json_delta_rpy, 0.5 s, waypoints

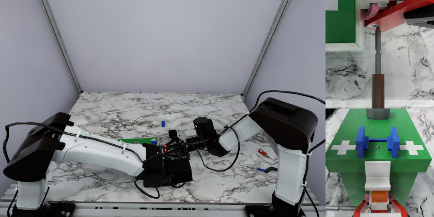R 230 -23 65, -6 94 -33, 100 6 0, 37. L 125 2 50, 46 -6 -89, 3 -100 9, 9. Camera -175 -1 643, 76 0 -65, 1 -100 1

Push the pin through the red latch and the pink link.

{"right": {"position": {"x": 1.2, "y": 0.2, "z": 0.3}, "rotation": {"roll": 0.0, "pitch": -0.2, "yaw": -0.3}, "grip": 0.00}, "left": {"position": {"x": 4.2, "y": 4.3, "z": -2.3}, "rotation": {"roll": 0.0, "pitch": -0.4, "yaw": 0.5}, "grip": 0.00}}
